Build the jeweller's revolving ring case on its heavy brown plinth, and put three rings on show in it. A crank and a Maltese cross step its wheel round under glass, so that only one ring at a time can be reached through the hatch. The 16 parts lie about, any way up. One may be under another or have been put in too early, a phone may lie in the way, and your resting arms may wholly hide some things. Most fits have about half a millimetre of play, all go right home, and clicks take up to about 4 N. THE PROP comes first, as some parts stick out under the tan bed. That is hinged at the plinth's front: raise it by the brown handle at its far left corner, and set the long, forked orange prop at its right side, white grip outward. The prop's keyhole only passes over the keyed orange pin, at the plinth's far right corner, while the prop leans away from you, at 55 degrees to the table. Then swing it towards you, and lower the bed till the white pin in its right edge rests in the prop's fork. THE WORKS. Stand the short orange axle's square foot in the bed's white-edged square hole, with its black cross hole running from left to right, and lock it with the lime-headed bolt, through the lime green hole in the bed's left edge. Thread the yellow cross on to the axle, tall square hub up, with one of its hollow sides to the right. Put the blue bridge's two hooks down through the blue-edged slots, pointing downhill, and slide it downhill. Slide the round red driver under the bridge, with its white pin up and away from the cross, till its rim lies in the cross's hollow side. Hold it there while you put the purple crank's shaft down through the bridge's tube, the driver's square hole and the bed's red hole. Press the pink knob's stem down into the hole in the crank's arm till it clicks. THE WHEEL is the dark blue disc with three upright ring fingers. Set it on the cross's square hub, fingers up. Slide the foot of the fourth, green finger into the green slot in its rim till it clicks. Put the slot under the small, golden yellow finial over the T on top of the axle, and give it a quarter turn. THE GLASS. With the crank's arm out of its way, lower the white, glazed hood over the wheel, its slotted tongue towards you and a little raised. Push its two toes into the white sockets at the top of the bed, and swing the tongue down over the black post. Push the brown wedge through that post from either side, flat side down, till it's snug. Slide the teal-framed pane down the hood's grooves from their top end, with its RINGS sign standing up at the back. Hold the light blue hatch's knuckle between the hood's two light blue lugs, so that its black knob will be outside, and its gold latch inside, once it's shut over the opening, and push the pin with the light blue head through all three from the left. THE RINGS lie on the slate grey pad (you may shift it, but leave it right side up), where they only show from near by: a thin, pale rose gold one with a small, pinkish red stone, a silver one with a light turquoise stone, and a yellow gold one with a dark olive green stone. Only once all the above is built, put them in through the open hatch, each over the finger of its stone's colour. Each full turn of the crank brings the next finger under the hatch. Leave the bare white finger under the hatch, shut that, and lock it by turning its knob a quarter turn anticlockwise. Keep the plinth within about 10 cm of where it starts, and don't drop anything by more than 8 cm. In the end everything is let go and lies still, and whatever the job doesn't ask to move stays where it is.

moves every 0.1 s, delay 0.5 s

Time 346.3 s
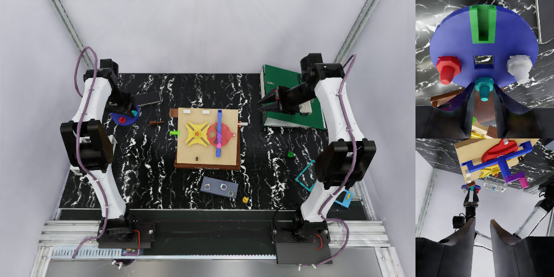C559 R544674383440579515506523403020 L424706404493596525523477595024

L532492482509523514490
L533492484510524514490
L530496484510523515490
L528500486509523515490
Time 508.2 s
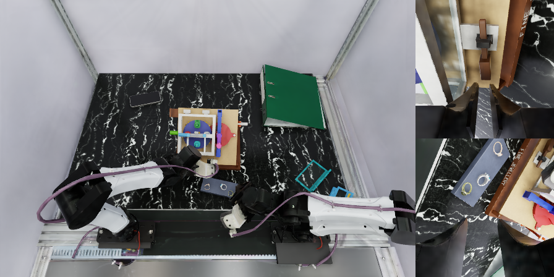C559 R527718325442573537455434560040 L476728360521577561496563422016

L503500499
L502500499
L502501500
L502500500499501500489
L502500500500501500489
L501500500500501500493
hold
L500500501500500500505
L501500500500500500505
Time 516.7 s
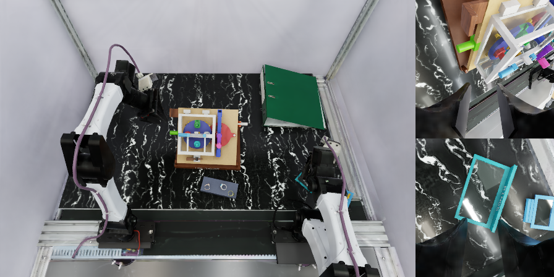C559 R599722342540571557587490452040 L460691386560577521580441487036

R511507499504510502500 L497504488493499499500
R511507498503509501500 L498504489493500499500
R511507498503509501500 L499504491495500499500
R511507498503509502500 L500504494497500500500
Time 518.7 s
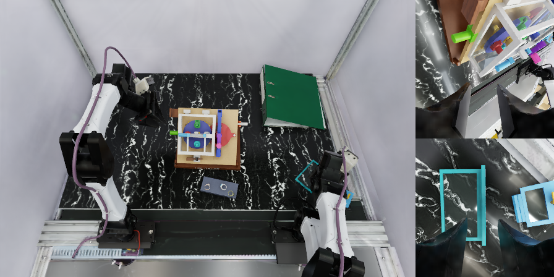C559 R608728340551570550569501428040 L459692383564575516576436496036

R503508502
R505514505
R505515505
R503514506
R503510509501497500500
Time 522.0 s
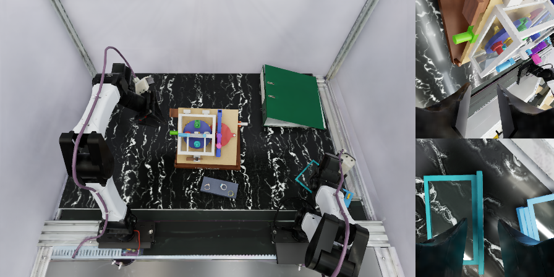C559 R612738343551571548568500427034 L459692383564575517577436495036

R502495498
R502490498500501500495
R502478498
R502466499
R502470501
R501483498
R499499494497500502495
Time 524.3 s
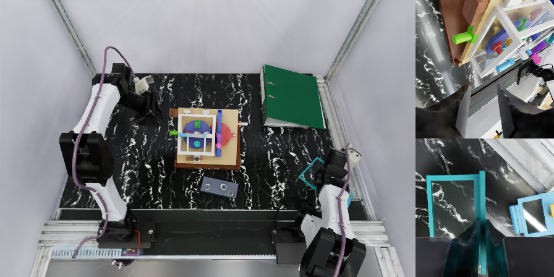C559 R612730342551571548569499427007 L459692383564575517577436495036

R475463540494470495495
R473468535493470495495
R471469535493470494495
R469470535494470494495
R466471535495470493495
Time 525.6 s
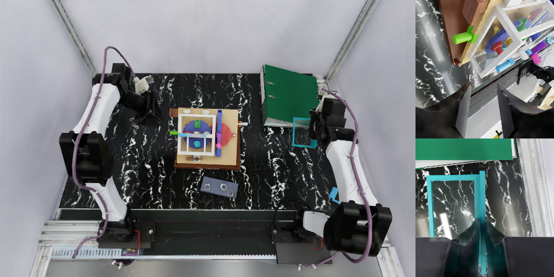C559 R596696376520568570598488483007 L459692383564575517577436495036

R464487521500478494495
R466488519500479494495
R463488520500478494495
R461489519500478494495
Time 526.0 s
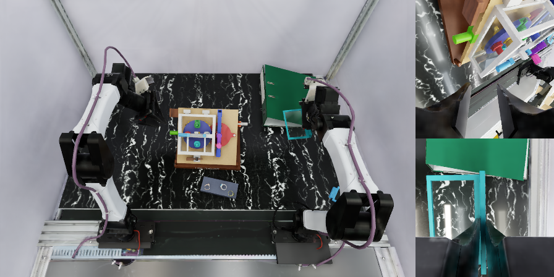C559 R589691384510568573599483502007 L459692383564575517577436495036

R464490517500480494495
R459490517501478494495
R459491516502478494495
R462492514502479495495
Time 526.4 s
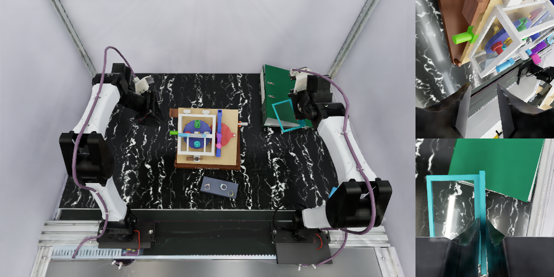C559 R580686391500567574596479520007 L459692383564575517577436495036

R457492514502478495495
R455492514502478495495
R457493513502479495495
R453494512503478495495
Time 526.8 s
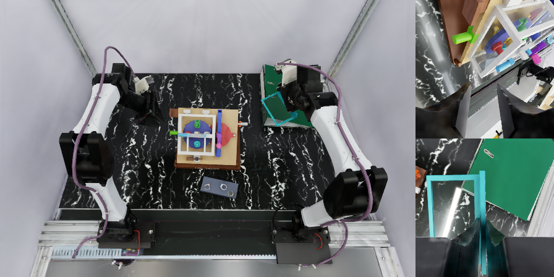C559 R570682398490566574590474536007 L459692383564575517577436495036

R453495510503478494495
R456495508503479495495
R452495508504478495495
R450496507504478495495
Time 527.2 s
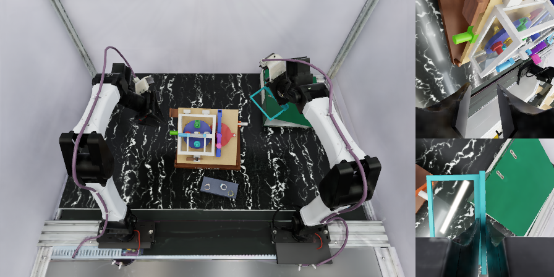C559 R560679403479565573581469550007 L459692383564575517577436495036

R453496506504479495495
R449497504504478495495
R448498502504478496495
R451498501505479496495
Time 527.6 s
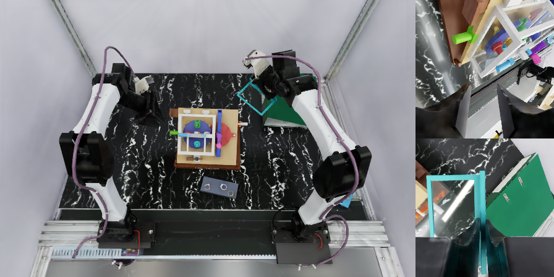C559 R548676408469564570569465563007 L459692383564575517577436495036

R448499500505479496495
R447500498505478496495
R448499498506479496495
R446500496506478496495
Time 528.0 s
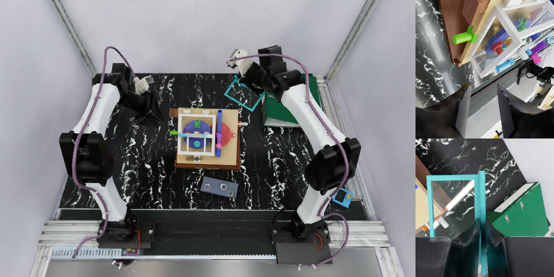C559 R535675411459562567556459572007 L459692383564575517577436495036

R446501494506478496495
R447501493506479497495
R449502491506479497495
R453503489505481498495
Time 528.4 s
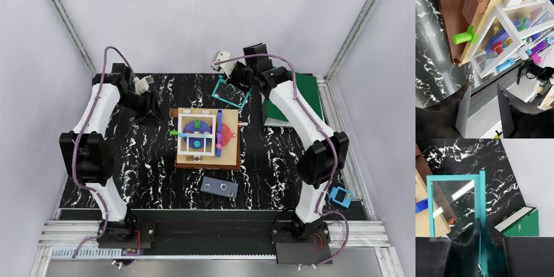C559 R522674413450561562541454579007 L459692383564575517577436495036

R457502490505482498495
R466501491504486498495
R471501491503488499495
R475502491503489499495
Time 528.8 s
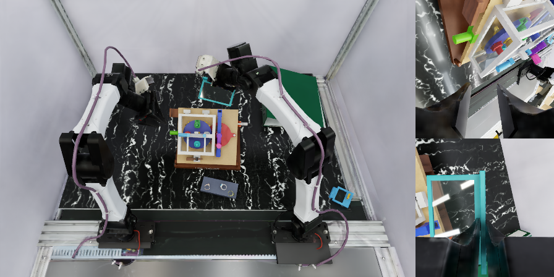C559 R508674413441559556526449582007 L459691383564575517577436495036

R476503490502490499495
R478503491502491499495
R481504489501492500495
R486506487501493500495
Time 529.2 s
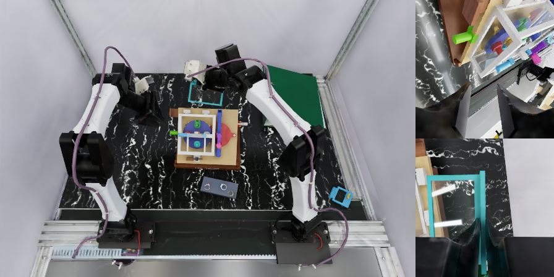C559 R498674412436558550514445582007 L459691383564575517577436495036

R489506487500495500495
R490506487501495500495
R489498487502495501495
R490493488503496502495
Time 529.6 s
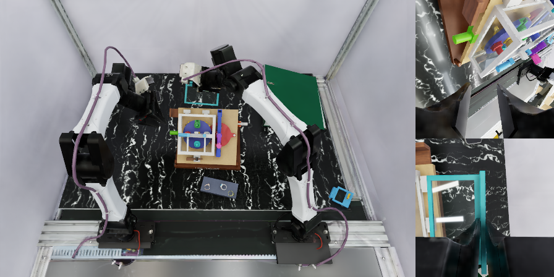C559 R494674411434557548510443582007 L459691383564575517577436495036

R490489488504496503495
R491487489505496503495
R492484490505496503495
R492480491505496503495
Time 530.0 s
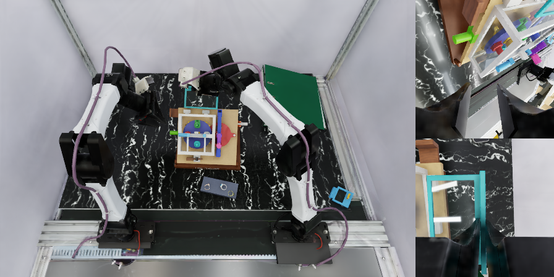C559 R493679410434560545507445584007 L459691383564575517577436495036

R492478491506496504495
R492478491506497504495
R493480492505497503495
R494486494504497502495
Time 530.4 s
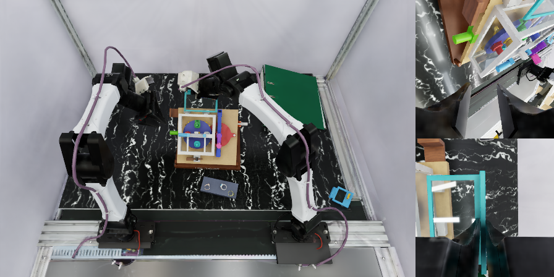C559 R493682409435562544506447584007 L459691383564575517577436495036

R497496499
R499504502
R500507502
R500507501
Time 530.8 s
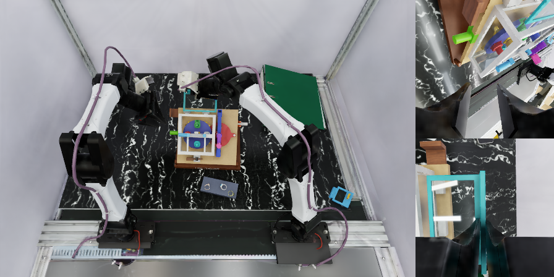C559 R492679408433560544506445583007 L459691383564575517577436495036

R500507501
R500507501
R500507500
R499507500
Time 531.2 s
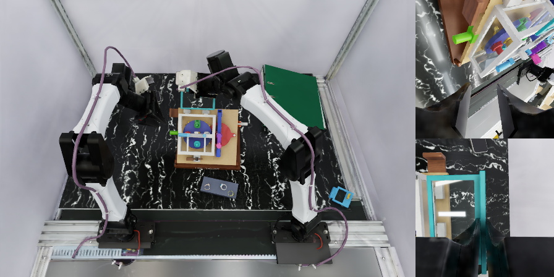C559 R490675406431556545505441581007 L459691383564575517577436495036

R499507500
R500507501
R500508501
R500509501498501500495
R500509500
R500509500497501500495
R499507500
R499505501
R499506500
R499507501498501501495
R499507500
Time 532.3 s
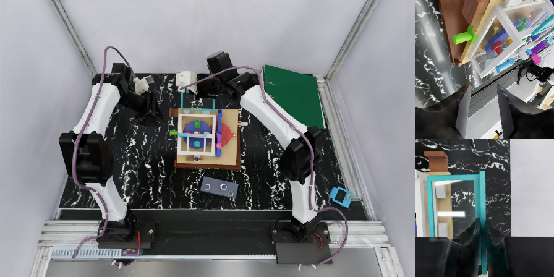C559 R490677406431558544504443582007 L459691383564575517577436495036

R499504500
R499504499
R499503499
R498502498
R499500499
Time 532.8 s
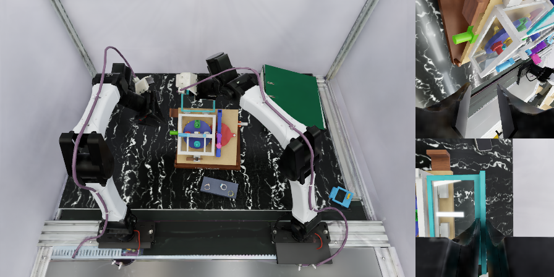C559 R490678406431558543504443582007 L459691383564575517577436495036

hold
R500498500
R500497499
R500497499
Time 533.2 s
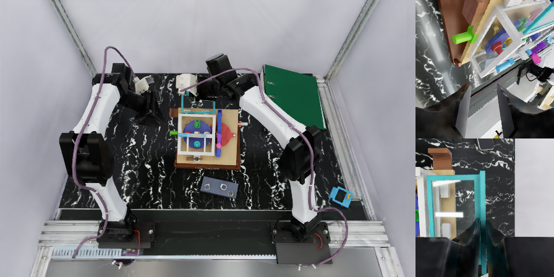C559 R490679406431559543504444583007 L459691383564575517577436495036

R500496499
R500494499
R501493499
R501494499
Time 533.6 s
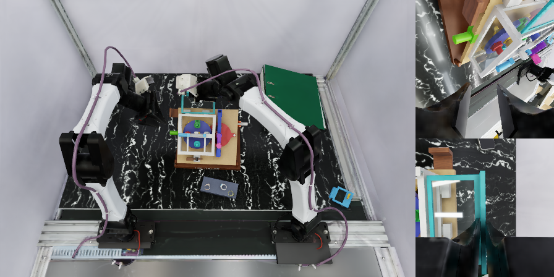C559 R490680406431559543504444583007 L459691383564575517577436495036

R501494500
R501494499
R501494500
R501495499
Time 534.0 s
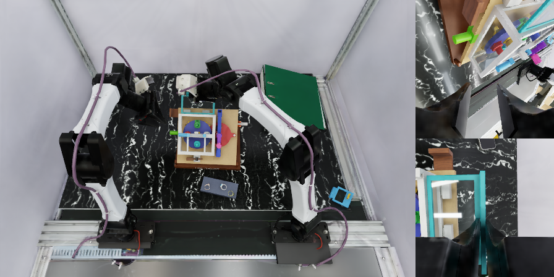C559 R490681406431559543505445583007 L459691383564575517577436495036

R501495500
R501496500
hold
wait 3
R500500500
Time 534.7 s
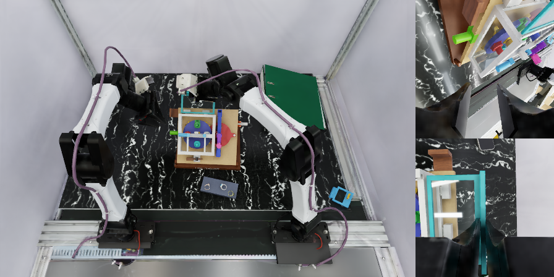C559 R490680406431558543506445583007 L459691383564575517577436495036

R500500499
R500499499501500500495
R500499498
R501499498502500500495
R501499498
R500501498
hold
R499503499
R500504499
R500504498
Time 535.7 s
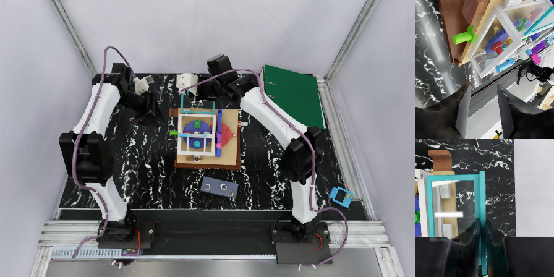C559 R491679405431557544506444583007 L459691383564575517577436495036

R500503498
hold
R500501498
R500502498
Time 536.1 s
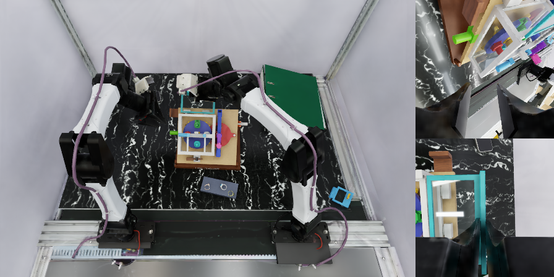C559 R491679405431557544506444582007 L459691383564575517577436495036

R500502498
R500503497
R500504497
R500504497
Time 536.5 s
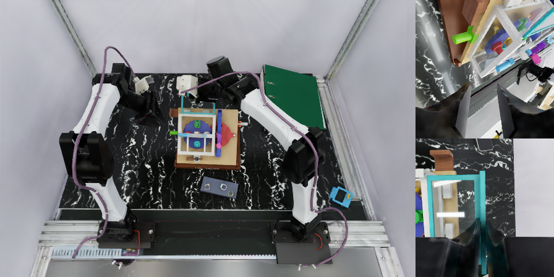C559 R491679404431557545506443582007 L459691383564575517577436495036

R500505497
R500505497
R500505498
R500505498
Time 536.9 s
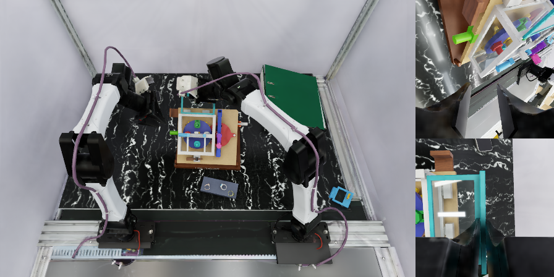C559 R491679404431556545506442581007 L459691383564575517577436495036

R500505498
R501505498
R501505499
R501504499
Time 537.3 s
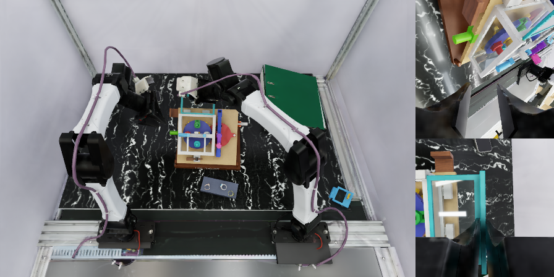C559 R490679404430556545506442581007 L459691383564575517577436495036

R501504499
R501504499
R501504499
R501504499
R501504499
R501504499
R501504499
R501504499
R501503499
R500503499
R501503499
R501504500499499500495
R502504501
R502504501498499501495
R500505500
R500505501
R500505501
R500506500
R500506500
R500506499
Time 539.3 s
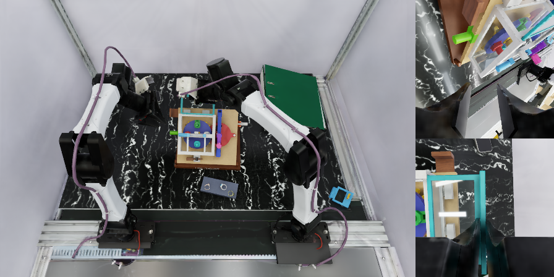C559 R490679404431556545506442581007 L459691383564575517577436495036

R500506498
R499506498
R499506498
R500502501
R501502501
R501501501
R500502500
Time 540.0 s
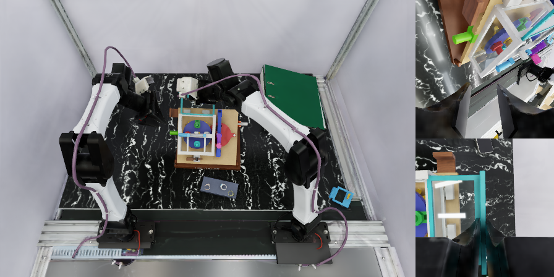C559 R490680403430556544506443582007 L459691383564575517577436495036

R500501500
R500502499
R499502498
R499502499
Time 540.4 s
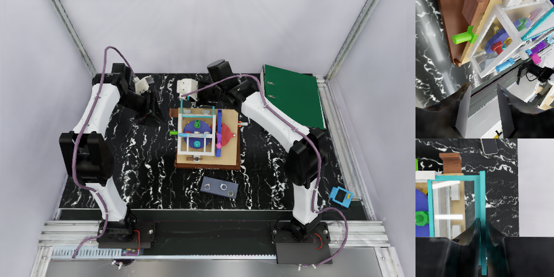C559 R490681402429556542505444583007 L459691383564575517577436495036

R500502499
R501503500
R501503500
R500502500
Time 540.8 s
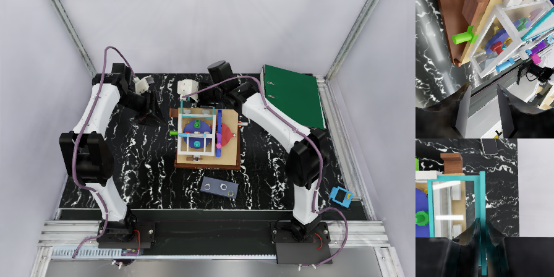C559 R490681401428556542505444583007 L459691383564575517577436495036

R501502501
R501501502
R501500503
R501500503
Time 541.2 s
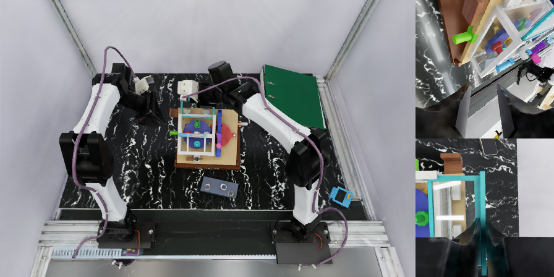C559 R490681401428555543505443582007 L459691383564575517577436495036

R501500503
R501500503
R501500503
R501500503
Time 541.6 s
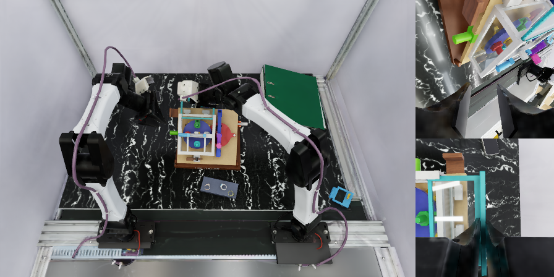C559 R490682401429556542506444583007 L459691383564575517577436495036

R501501500
R500503498
R500504496
R501505494
R501507493
R500508492
R500507492
R499507492500499501495
R500507492
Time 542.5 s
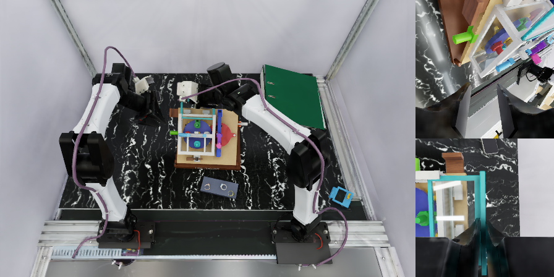C559 R490682400429556543506443582007 L459691383564575517577436495036

R499507492
R498504494
R499503497
R499501498
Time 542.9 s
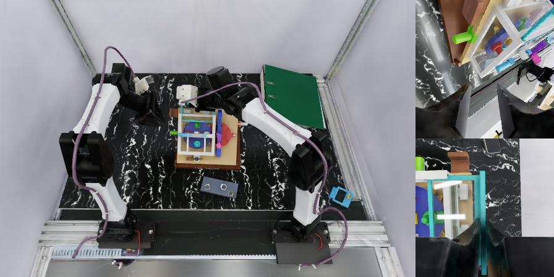C559 R490684398430556544506443582007 L459691383564575517577436495036

R499501499
R499501499
R499501499
R499501499
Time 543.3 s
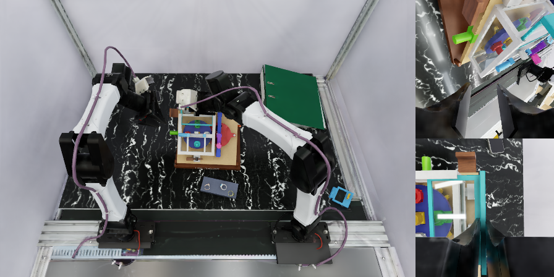C559 R490685396430556543505443582007 L459691383564575517577436495036

R499501499
R498501499
hold
R499503497
R499504495
R499506493
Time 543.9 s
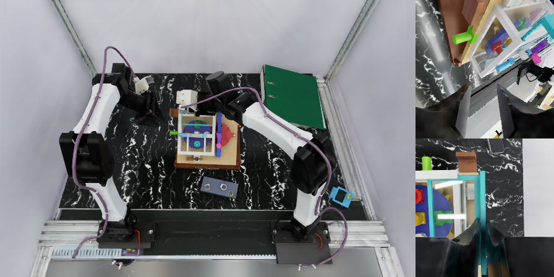C559 R490685396429556544506443582007 L459691383564575517577436495036

R499508492
R499509490
R499511488
R500513487497500498495
R501515486497500497495
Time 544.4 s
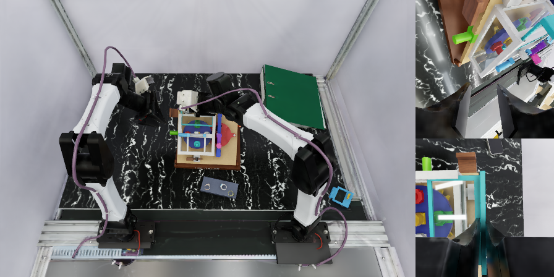C559 R490685395429555544506442581006 L459691383564575517577436495036

R501515486496500496495
R501515486495499496495
R501515486494499495495
R501516486494499495495
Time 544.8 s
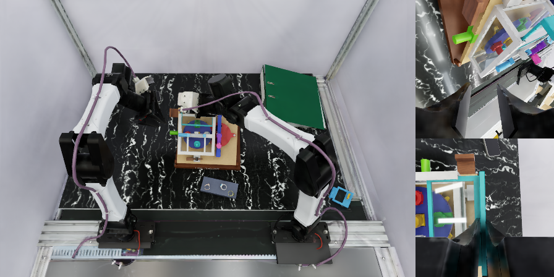C559 R490685395428552546508441580007 L459691383564575517577436495036

R501516486494499495495
R501515486494499495495
R501515487494499495495
R502516487494499495495
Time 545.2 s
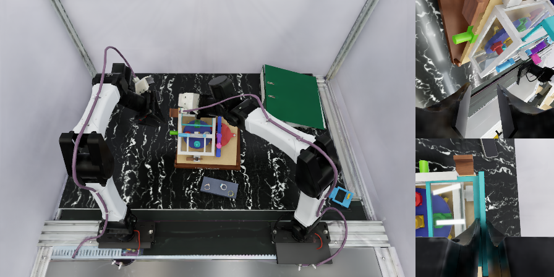C559 R490685395427550547509439579007 L459691383564575517577436495036

R502515488494499496495
R502514489494499496494
R502514490494499496494
R502514490494499496495
R502515491494499496494
R502514491494499496494
